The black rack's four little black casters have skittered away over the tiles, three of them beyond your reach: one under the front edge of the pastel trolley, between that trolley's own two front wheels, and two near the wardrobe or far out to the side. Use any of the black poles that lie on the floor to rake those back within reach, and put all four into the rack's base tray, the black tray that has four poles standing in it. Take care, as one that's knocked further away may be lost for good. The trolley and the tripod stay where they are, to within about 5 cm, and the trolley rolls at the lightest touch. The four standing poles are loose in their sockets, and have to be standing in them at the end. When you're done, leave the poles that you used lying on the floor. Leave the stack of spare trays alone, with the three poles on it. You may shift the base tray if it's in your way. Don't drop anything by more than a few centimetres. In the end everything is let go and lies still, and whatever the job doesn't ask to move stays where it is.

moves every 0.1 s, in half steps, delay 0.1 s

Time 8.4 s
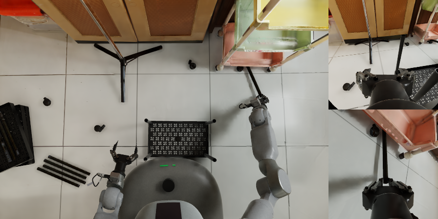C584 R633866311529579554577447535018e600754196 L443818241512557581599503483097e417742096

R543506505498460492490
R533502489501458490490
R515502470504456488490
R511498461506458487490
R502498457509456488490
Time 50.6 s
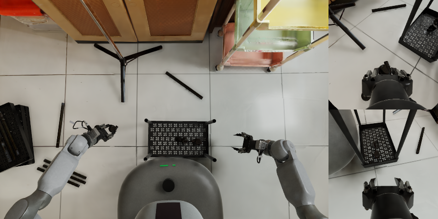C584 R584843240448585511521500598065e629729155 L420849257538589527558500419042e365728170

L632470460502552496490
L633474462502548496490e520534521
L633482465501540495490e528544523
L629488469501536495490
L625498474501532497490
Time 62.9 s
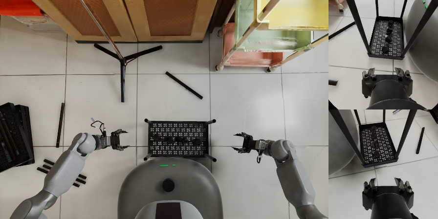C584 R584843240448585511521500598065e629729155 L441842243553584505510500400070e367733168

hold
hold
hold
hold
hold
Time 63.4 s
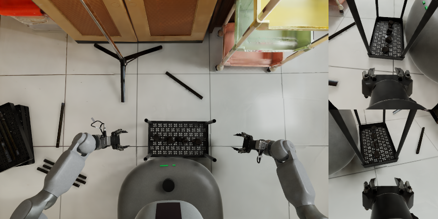C584 R584843240448585511521500598065e629729155 L441841243554584505510500400070e367733168

hold
hold
hold
hold
hold
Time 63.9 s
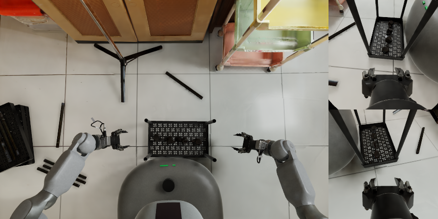C584 R584843240448585511521500598065e629729155 L441841243554584505510500400070e367733168

hold
hold
hold
hold
hold
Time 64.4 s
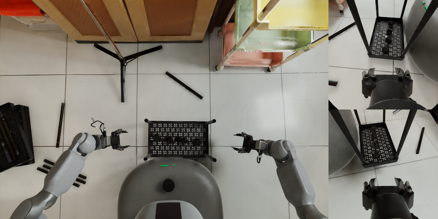C584 R584843240448585511521500598065e629729155 L441841243554584505510500400070e367733168

done
